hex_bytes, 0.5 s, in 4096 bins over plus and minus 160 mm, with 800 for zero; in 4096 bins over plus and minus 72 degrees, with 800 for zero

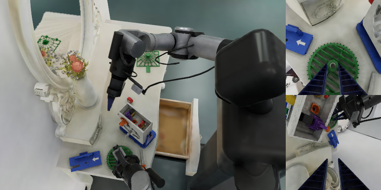R -135 867 432, -23 81 -54, -10 -57 -82, 26. L -106 1090 278, -42 69 59, 81 0 58, 25. Camera 1124, 0 87 49, 100 0 0

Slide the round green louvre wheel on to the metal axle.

800800800800800800C108E480774074C79C63AFFF
